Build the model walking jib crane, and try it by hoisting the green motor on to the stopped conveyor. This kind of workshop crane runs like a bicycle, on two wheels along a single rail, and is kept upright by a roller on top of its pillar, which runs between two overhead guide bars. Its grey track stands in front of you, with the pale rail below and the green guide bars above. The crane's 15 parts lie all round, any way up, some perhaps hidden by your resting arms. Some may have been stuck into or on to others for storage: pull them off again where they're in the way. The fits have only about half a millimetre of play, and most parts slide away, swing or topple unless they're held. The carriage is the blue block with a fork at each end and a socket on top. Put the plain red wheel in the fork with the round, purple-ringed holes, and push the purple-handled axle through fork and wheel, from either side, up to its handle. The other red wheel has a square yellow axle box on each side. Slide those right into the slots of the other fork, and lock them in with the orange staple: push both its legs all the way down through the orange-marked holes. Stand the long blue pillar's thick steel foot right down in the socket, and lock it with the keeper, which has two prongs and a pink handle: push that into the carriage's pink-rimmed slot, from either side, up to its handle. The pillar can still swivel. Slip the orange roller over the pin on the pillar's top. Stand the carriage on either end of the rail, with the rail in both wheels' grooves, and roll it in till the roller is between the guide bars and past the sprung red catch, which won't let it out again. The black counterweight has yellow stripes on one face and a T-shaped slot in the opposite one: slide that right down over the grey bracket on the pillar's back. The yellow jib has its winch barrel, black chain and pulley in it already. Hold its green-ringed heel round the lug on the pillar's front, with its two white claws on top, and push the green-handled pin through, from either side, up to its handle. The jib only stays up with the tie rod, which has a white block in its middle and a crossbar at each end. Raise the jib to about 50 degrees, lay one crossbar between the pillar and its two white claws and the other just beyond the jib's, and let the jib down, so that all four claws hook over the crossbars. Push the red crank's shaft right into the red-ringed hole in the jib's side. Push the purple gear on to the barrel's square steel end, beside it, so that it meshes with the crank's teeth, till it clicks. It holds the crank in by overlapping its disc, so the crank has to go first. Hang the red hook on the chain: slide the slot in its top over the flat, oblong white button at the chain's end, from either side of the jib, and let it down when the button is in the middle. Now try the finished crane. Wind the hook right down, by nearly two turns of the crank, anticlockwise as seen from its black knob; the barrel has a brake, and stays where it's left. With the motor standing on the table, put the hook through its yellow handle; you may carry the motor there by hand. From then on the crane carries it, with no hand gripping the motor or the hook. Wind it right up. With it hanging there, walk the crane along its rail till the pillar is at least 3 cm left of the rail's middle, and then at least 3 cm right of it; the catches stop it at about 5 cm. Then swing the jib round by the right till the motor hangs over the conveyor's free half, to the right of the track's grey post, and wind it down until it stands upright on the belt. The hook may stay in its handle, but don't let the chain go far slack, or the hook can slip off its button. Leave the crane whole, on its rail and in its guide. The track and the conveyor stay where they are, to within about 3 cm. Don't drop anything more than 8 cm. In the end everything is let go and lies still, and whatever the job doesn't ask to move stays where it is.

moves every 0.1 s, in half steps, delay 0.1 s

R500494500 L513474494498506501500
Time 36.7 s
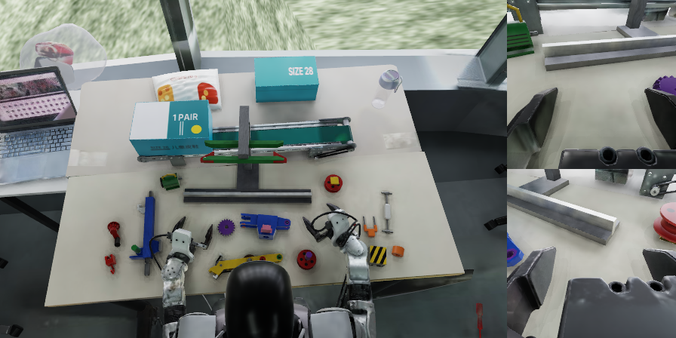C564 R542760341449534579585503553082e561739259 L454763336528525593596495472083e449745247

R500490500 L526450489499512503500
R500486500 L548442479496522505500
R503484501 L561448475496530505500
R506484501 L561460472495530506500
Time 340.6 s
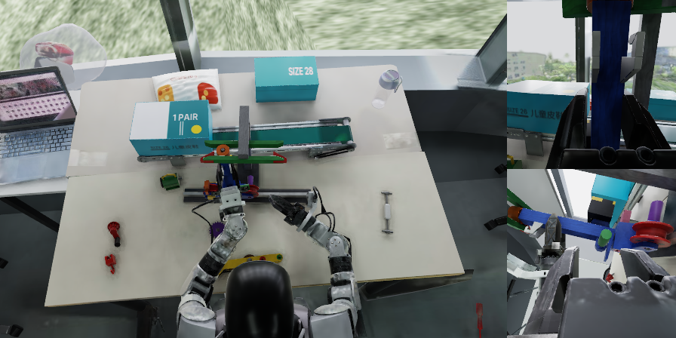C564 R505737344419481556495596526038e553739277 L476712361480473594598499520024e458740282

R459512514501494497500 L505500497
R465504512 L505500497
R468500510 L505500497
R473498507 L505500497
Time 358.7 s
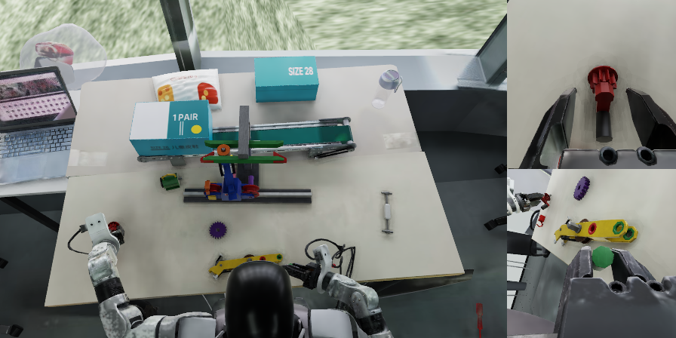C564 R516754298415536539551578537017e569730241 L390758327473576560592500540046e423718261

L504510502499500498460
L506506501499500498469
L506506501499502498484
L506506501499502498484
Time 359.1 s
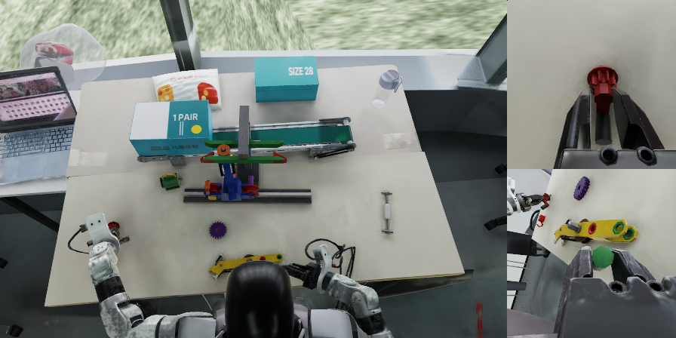C564 R516754298415536539551578537017e569730241 L390759327473576560591500541018e423718261

L506506501499502498484
L506500501
L506494501
L506494501
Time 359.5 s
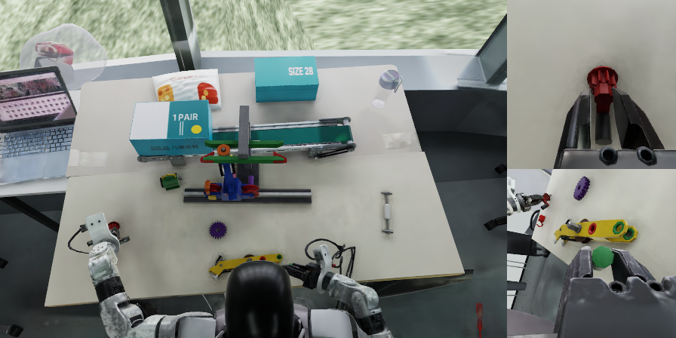C564 R516754298415536539551578537017e569730241 L390759327474576559591500540018e423718261

L504496502
L503496505
L503496505
L503496505
L503496505
L503496505
L505496504
L504498502
L503496505
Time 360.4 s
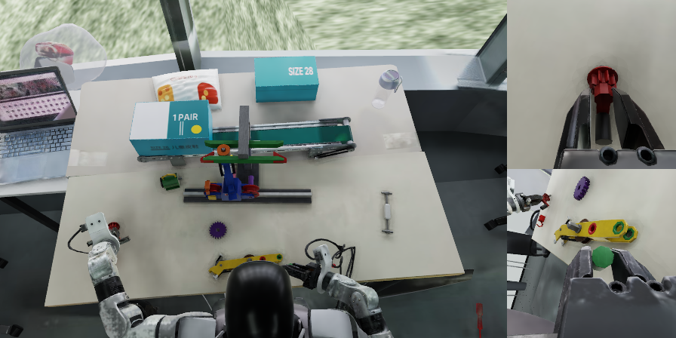C564 R516754298415536539551578537017e569730241 L390758327474576559592500540018e423718261

L502498503
L502498503
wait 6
L508470509502508503490
L516440513502516506490
L534436520501528509490
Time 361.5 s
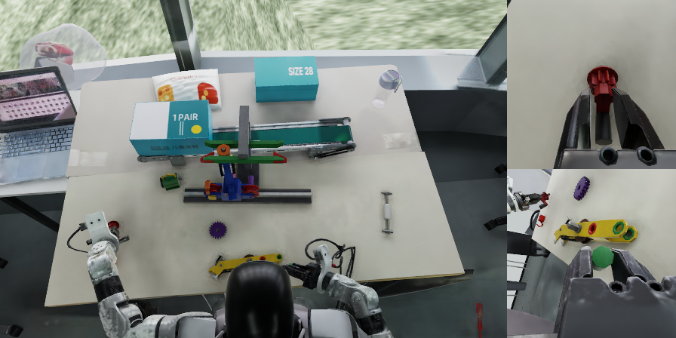C564 R516754298415536539551578537017e569730241 L390755327474576560593501538018e423716261

L543448524500538510490
L552464522498542511490
L553472517496544512490
L555480513496544512490
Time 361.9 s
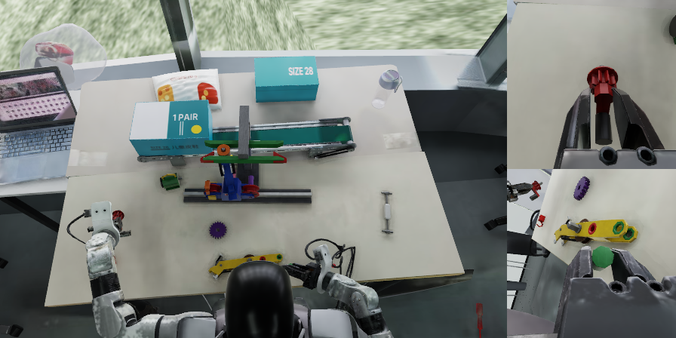C564 R516754298415536539551578537017e569730241 L399745332486574566599508513018e421710261

L553484510496544512490
L555488508496544512490
L553486510496544512490
L551488506496544512490
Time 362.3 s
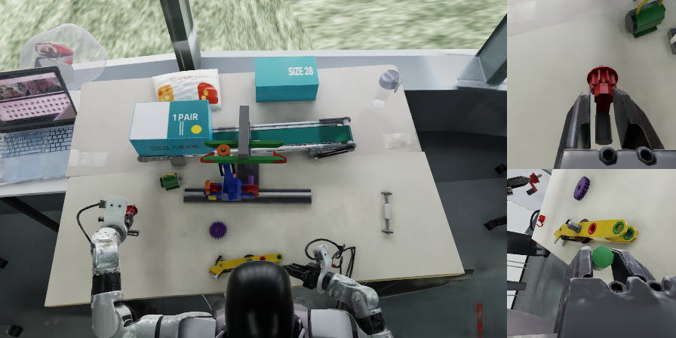C564 R516754298415536539551578537017e569730241 L408742334498575567598514488018e421706261

L551488506497544514490
L549488505499544513490
L549486505501544512490
L546488503502542513490
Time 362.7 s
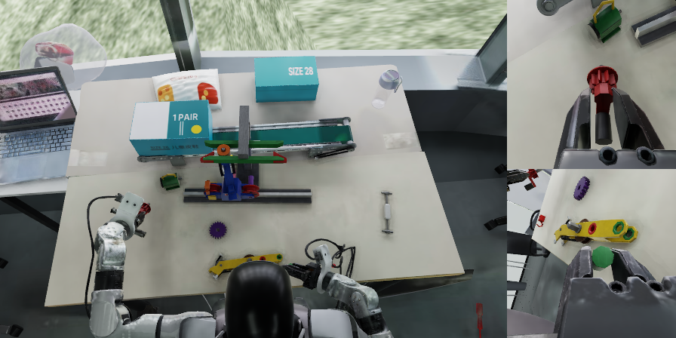C564 R516754298415536539551578537017e569730241 L417739335510576564590520462018e421703261

L544488501503542515490
L545490498503544515490
L545488498503544515490
L544490496502544513490
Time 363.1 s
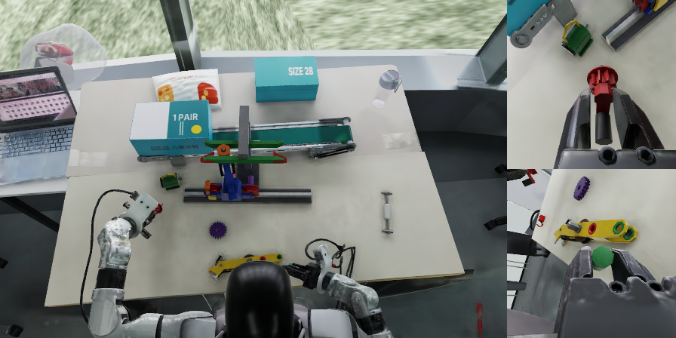C564 R516754298415536539551578537017e569730241 L426738335522577560575527439018e421701262

L543492495502542513490
L540496492502542513490
L544496489504544512490
L544496489505544514490
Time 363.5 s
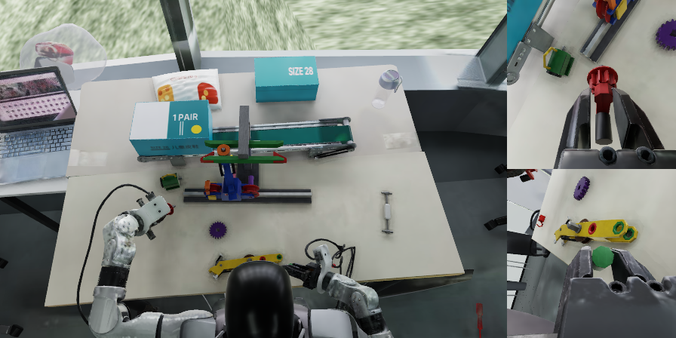C564 R516754298415536539551578537017e569730241 L435736333532578553550533420018e421701263

L544496489505544514490
L545498488506544513490
L545500488505542511490
L545498488507542510490
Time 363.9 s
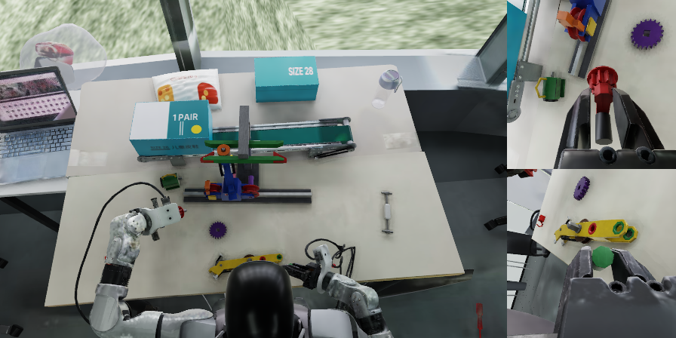C564 R516754298415536539551578537017e569730241 L442735331538580546527538412018e421701264

L546496490508544512490
L541498489507540510490
L536500492507534507490
L529502492506528505490
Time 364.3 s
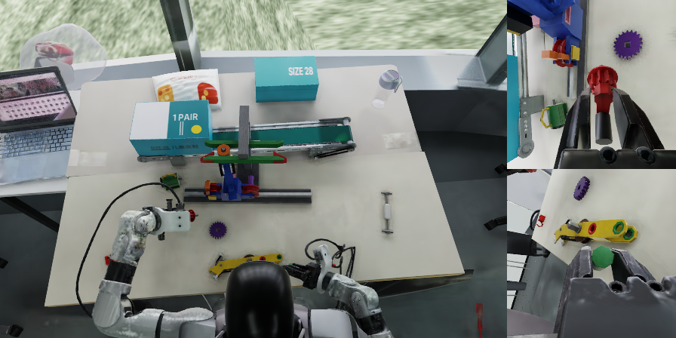C564 R516754298415536539551578537017e569730241 L450735329544581539501543410018e422703266

L519500496505518504490
L516498499504514502490
L517498500504512502490
L519498499504514502490
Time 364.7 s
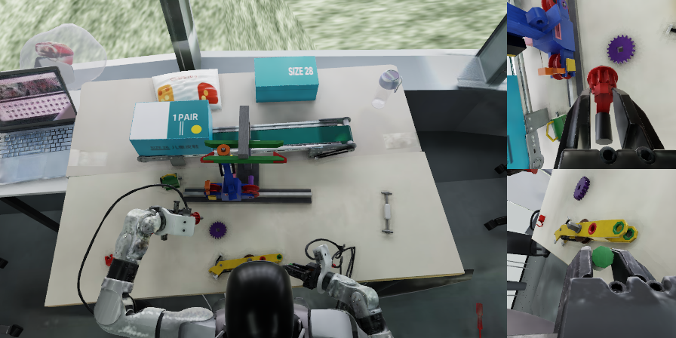C564 R516754298415536539551578537017e569730241 L454735328545582535487545412018e422704267

L519500496504516502490
L519500496504516502490
L516498499503512501490
L511498502502506499490
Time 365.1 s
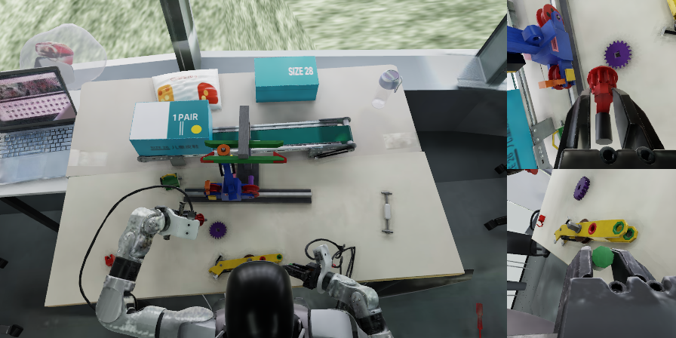C564 R516754298415536539551578537017e569730241 L456735327546583533479546414018e422705268

L507498503
L505500504
L503498505
L503498505
L503498505
L503498505
L503498505
L503498505
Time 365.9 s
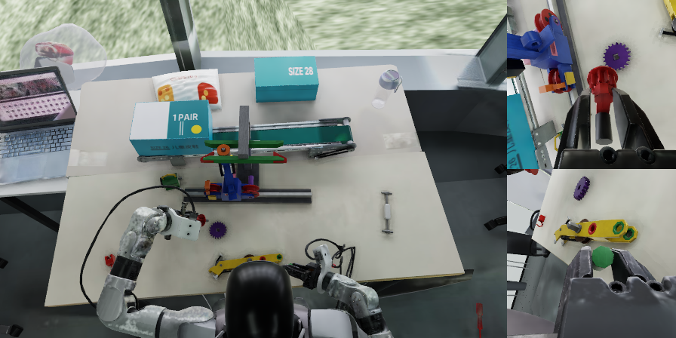C564 R516754298415536539551578537017e569730241 L457735327546583531477546414018e422705269

L501496504
L499496503
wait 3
L514498495505516504490
L531500488506532508490
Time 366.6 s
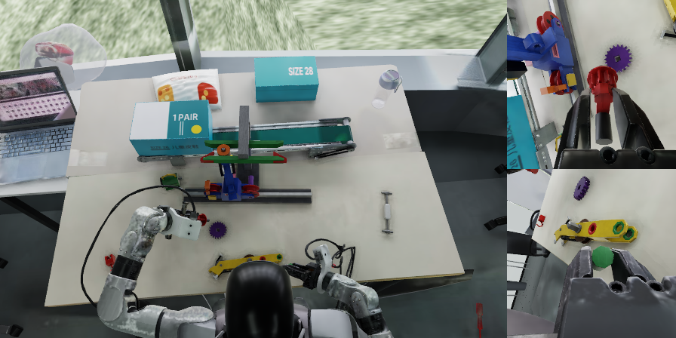C564 R516754298415536539551578537017e569730241 L458735327548582531475547415018e423706270

L540502484509542513490
L541508482507542514490
L540508480507544517490
L541508479509544516490
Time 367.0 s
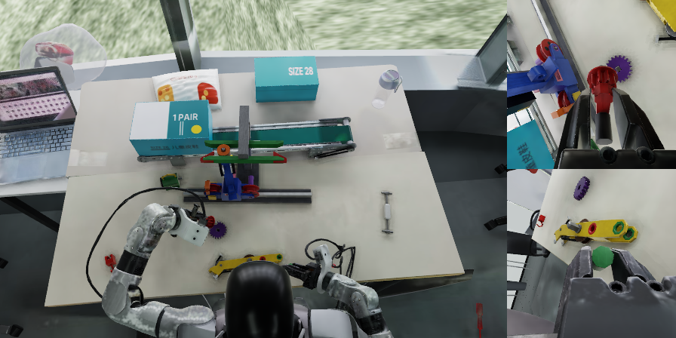C564 R516754298415536539551578537017e569730241 L465734325549584524452549427018e424707273

L538508478510544518490e510492525
L538510478508544519490e509488523
L537510479508544519490
L536514478507544517490
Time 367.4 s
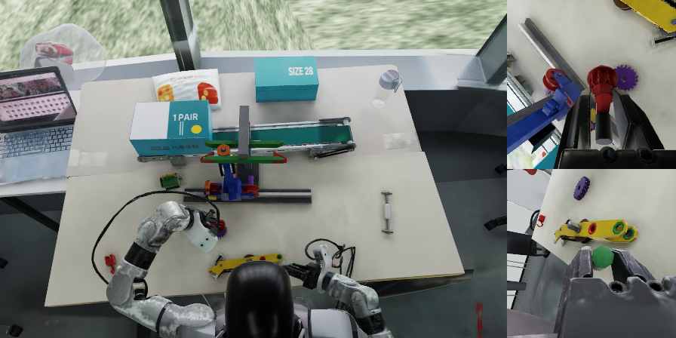C564 R516754298415536539551578537017e569730241 L472734322546587519433548444018e426707278

L536512478509544516490
L534510479510542518490e514488527
L535508480511542519490e515480526
L534512479510542518490
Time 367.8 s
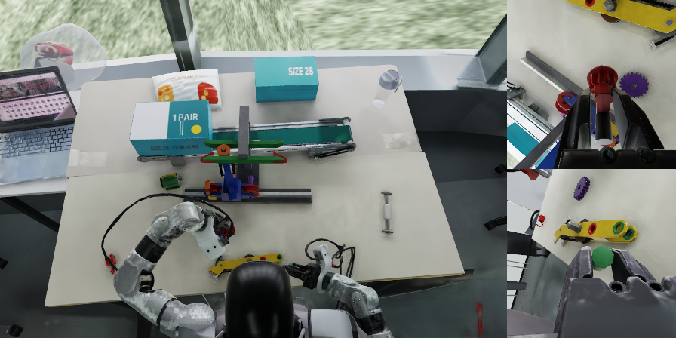C564 R516754298415536539551578537017e569730241 L478734320542590514417544466018e429707283

L533516477509544516490
L531514478510544518490
L532510480513544518490e522482528
L534510482514542517490e524476527
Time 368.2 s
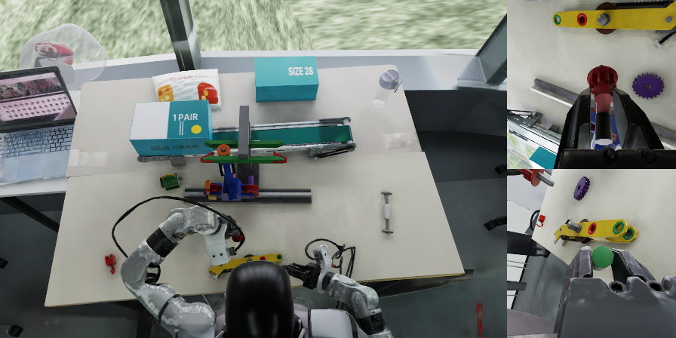C564 R516754298415536539551578537017e569730241 L485736316536593510407536496018e433705289

L531514478511542516490
L533516474509542516490
L533512477510544515490
L531510478513544515490e530478526
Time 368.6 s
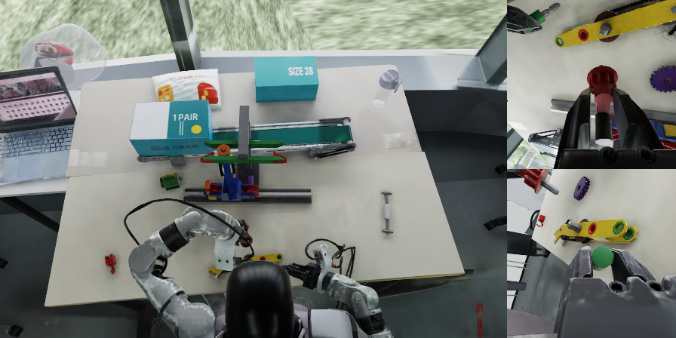C564 R516754298415536539551578537017e569730241 L491737313531595509406529519018e437702293

L530512479513542515490e530470523
L527516476513542518490
L527520472510542518490
L525516476514542517490
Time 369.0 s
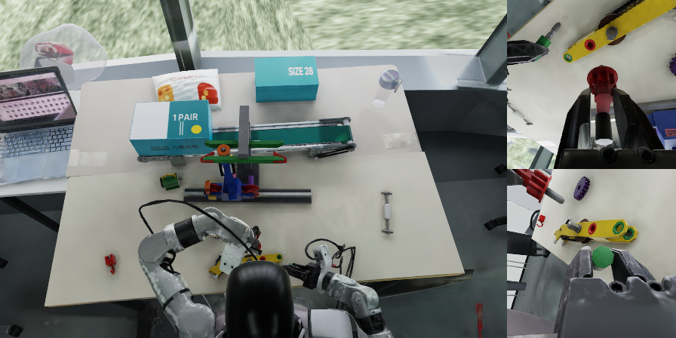C564 R516754298415536539551578537017e569730241 L496738309525596510413518545018e443699297

L521516481514542517490e536476517
L516518484514538517490e534472513
L508518487509526513490
L504522488504518509490
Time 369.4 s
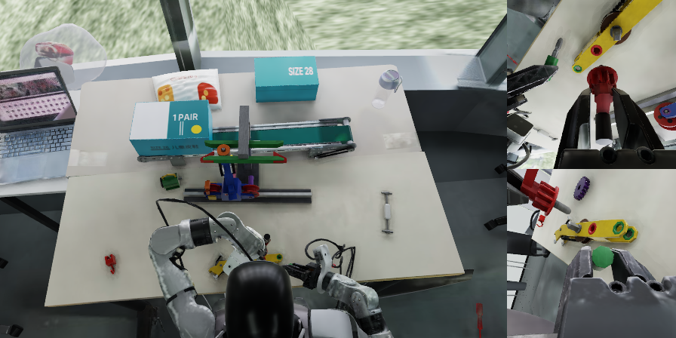C564 R516754298415536539551578537017e569730241 L500740306520597513425507566018e449696300

L503518493503512505490
L502520496503510505490e509492503
L502520496503510505490e509492503
L502520496503510505490
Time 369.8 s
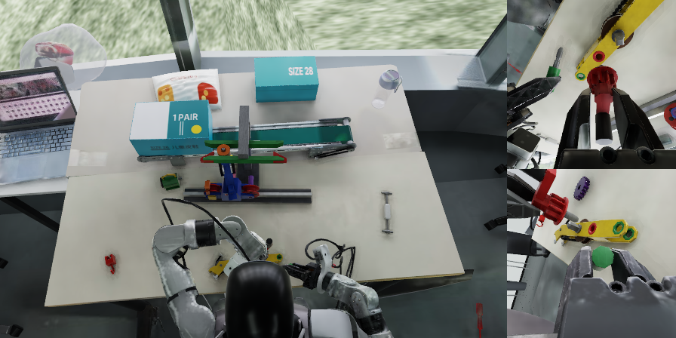C564 R516754298415536539551578537017e569730241 L501743305518597514430503571018e451696301

L503520493502508506490
L501514494501504504490
L501508497
L499504498
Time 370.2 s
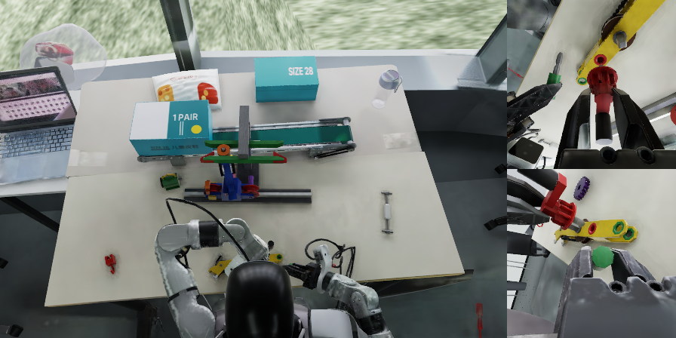C564 R516754298415536539551578537017e569730241 L502745305517597515432501573018e452696302

L499504498
L499504498
L499504498
L499504498
L499504498
L499504498
L499504498
L499504498
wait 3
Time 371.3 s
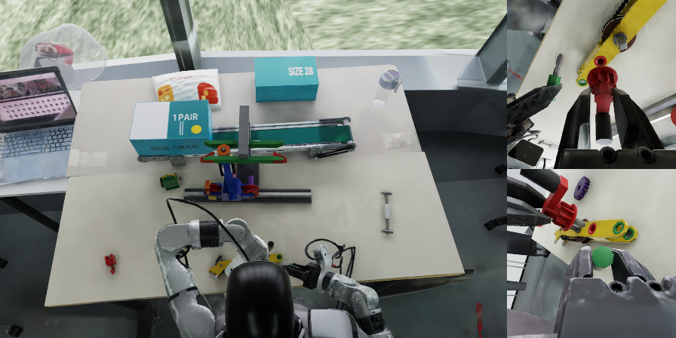C564 R516754298415536539551578537017e569730241 L502745304517598514432501574018e452696302

hold
L499502498504502499490
L499506498506502498490
L499508498
L499506503
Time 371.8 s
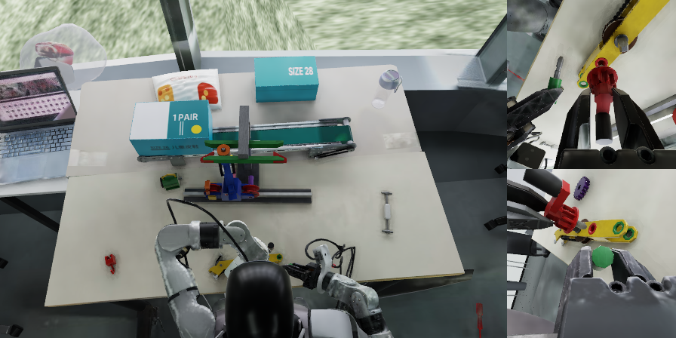C564 R516754298415536539551578537017e569730241 L502747304517597516433500574018e452697302

L499506503
L498508501
L500510500
L500514500e500500500
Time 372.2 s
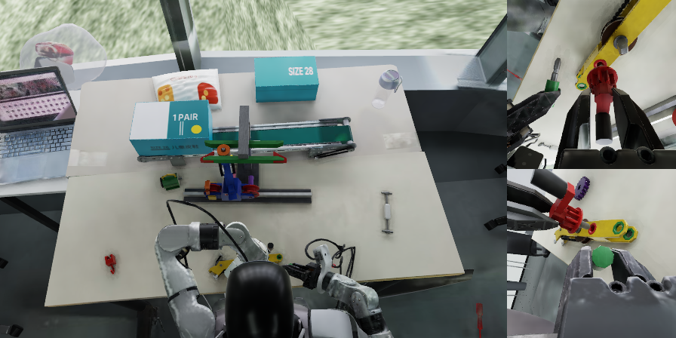C564 R516754298415536539551578537017e569730241 L501748304517597517433499574017e452698302

L500510500
L498512501
L498512501
L498510501
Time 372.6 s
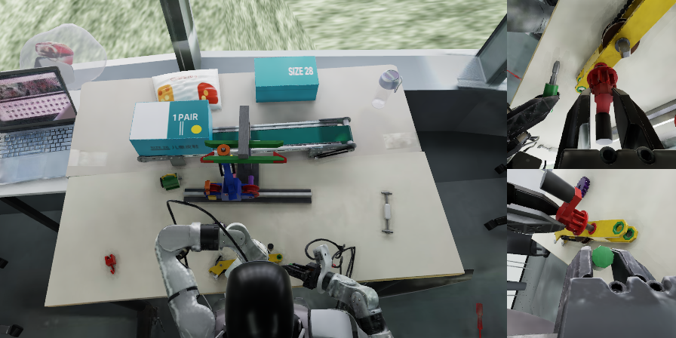C564 R516754298415536539551578537017e569730241 L502750304518597517433499574017e452698302

L499512498
L499514498
L499510498
L500510500
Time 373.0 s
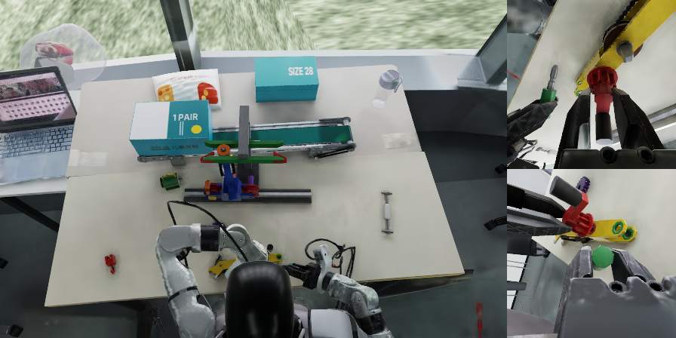C564 R516754298415536539551578537017e569730241 L501752304517597517433499574017e452700302

L500512500
L500510500
L500512500
L499514498
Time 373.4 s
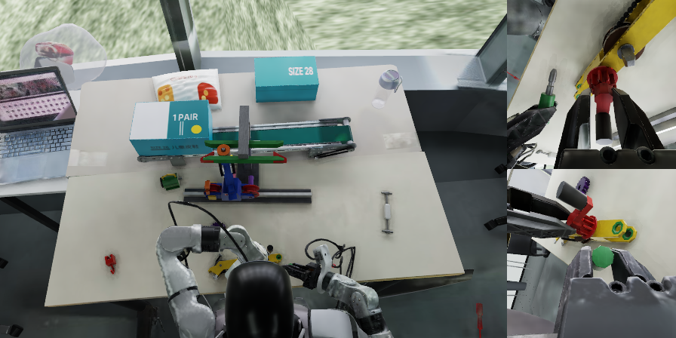C564 R516754298415536539551578537017e569730241 L501754304517597517433499574017e452701302

L499510498
L500506500
L500500500
hold
L499498498
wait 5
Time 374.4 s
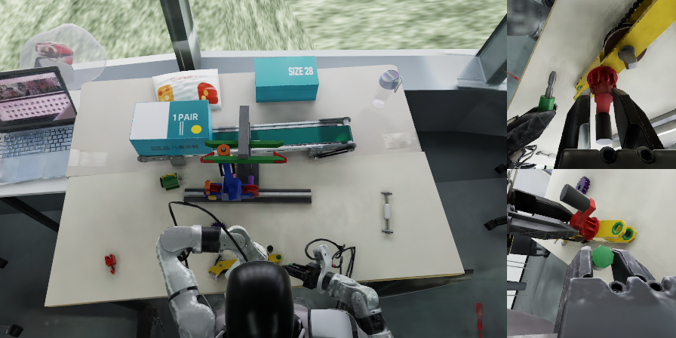C564 R516754298415536539551578537017e569730241 L501755304517597517433499575017e452702302

hold
L500500500500500500516
L500500500500500500516
L500500500500500500513
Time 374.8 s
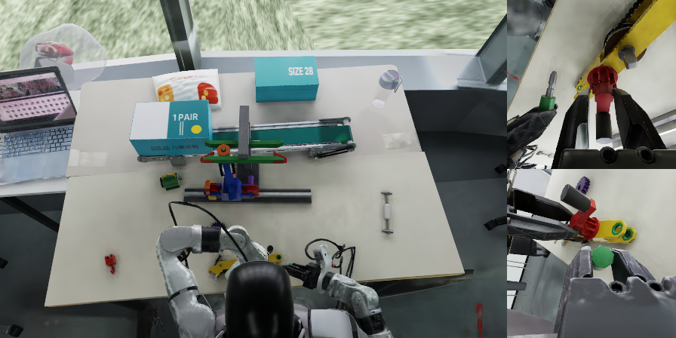C564 R516754298415536539551578537017e569730241 L501754304518597517433499575025e452701302

hold
hold
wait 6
L493474497
L487450492502498499500
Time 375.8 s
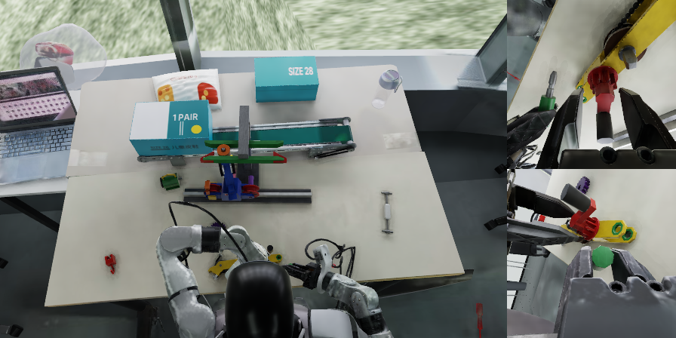C564 R516754298415536539551578537017e569730241 L501754304517597517433499574032e451701301

L465452505502482499500
L448468516499470498500
L440490532499460498500
L443502537499460498500
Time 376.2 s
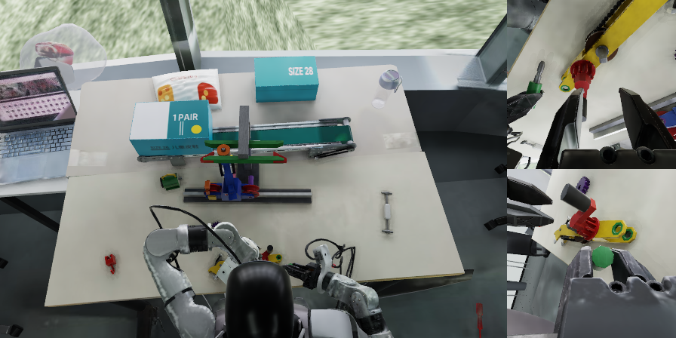C564 R516754298415536539551578537017e569730241 L492747308515597521422498562032e444696298

L442512540499458498540
L439512545502456499540
L437512546502456499532
L439512545502458499513
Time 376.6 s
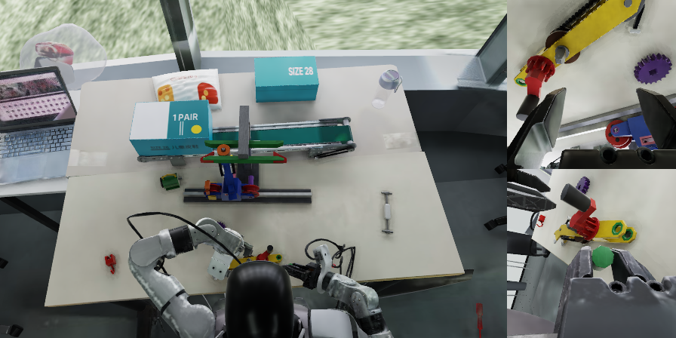C564 R516754298415536539551578537017e569730241 L483748313510597523410499543070e438696293

L461510532502472499500
L463510528502474499500
L463510528500474500500
L459510528500472500500
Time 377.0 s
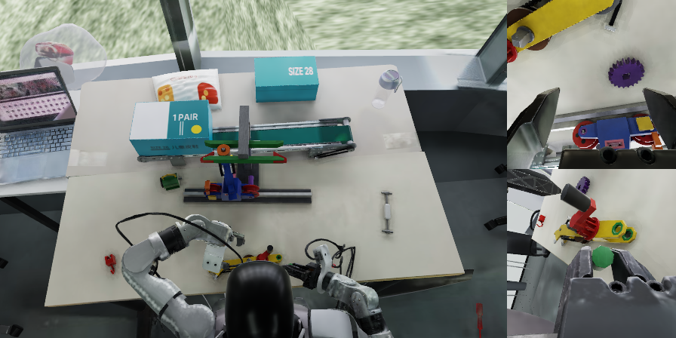C564 R516754298415536539551578537017e569730241 L474750320506597525403500523079e434697290

L473508521500482500500
L481514515501488502500
L487518514501492502500
L489520512501494502500
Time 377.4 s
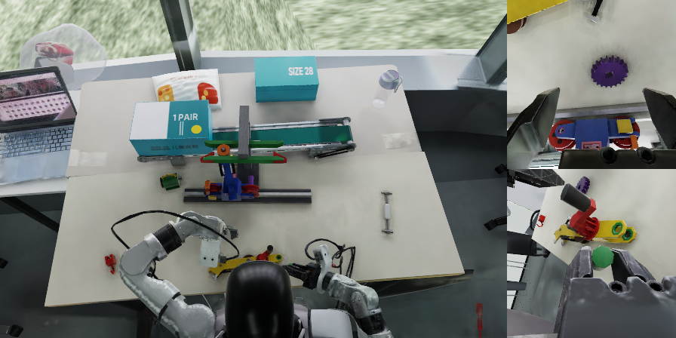C564 R516754298415536539551578537017e569730241 L471752322504597525401500515079e433697289

L491518511500494500500
L492518510
L492516510500496500500
L492516510501496502500
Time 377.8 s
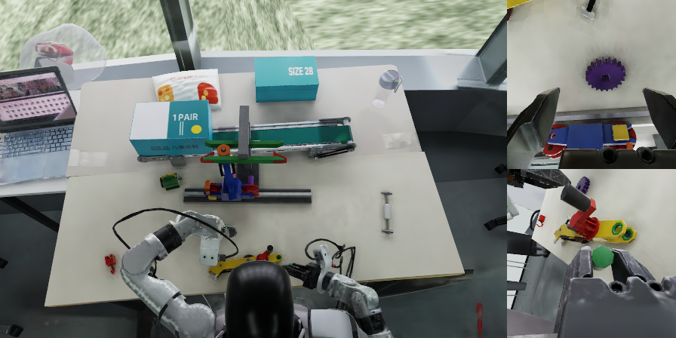C564 R516754298415536539551578537016e569730241 L469755324503597525401500512079e434699290

L493514507
L496508505
L498504504
hold
